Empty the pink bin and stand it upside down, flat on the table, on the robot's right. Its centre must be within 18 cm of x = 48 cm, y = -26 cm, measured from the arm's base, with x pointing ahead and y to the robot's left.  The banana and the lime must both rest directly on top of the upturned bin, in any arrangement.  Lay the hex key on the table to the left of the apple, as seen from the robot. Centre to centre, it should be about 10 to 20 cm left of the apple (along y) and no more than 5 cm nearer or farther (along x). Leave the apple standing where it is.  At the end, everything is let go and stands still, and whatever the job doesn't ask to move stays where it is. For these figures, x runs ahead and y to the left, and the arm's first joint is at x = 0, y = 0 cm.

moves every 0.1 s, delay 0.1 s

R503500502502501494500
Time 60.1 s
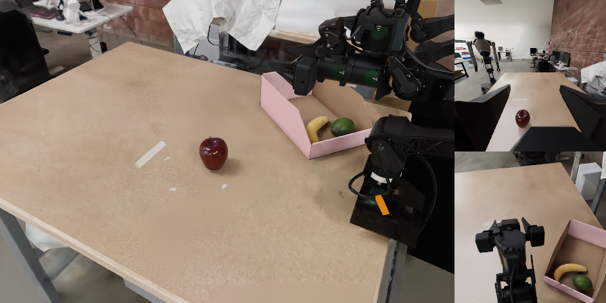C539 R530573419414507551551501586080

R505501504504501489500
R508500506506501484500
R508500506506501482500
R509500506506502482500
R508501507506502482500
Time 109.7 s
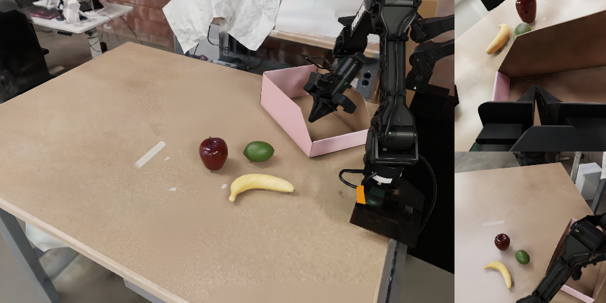C539 R565638457444572459467526591000

R504498500
R503500499
R501501497
R501501498
R501501497
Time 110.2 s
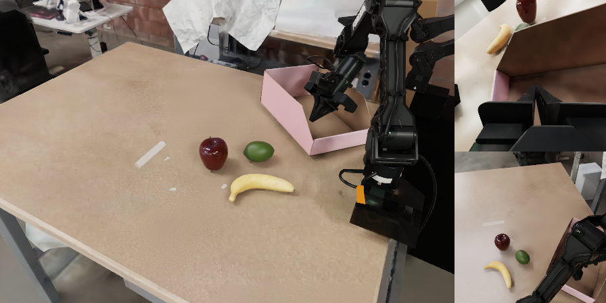C539 R565638457444572459467526591000

R501497498
R501493499
R501492498
R501491499
R500490501
R500489502
R500488503502503499500
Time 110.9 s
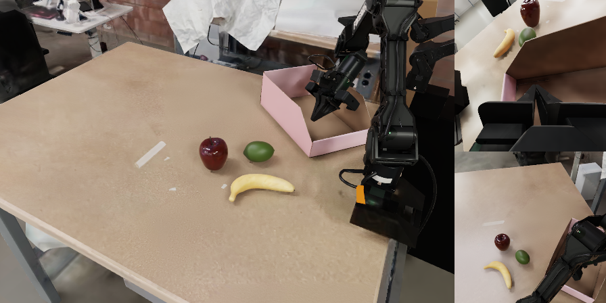C539 R566636454443569455467531589000

R500487503502506498500
R500491503501511498500
R501496503500515497500
R501499503500517497500
R501499502500518497500
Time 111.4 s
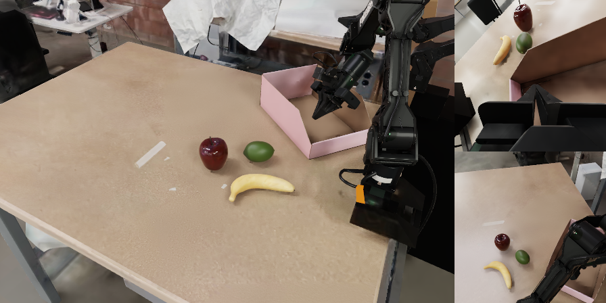C539 R566633453439570462483535592000

R501498502499518497500
R501498502499518496500
R501499502499518496500
R501499503500518496500
R501500504501512498500
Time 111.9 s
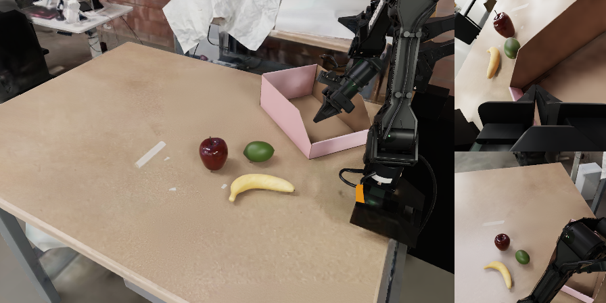C539 R566635451435573478515541590000

R501501505502506499500
R501501505503503499500
R500501505502504499500
R500501505502504499500
R501501505502503499500
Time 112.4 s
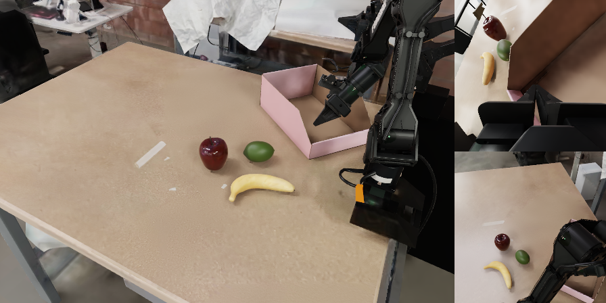C539 R566637451435574484526542587000

R501499505503502499500
R500497506503501500500
R500496506
R501496506
R501496506
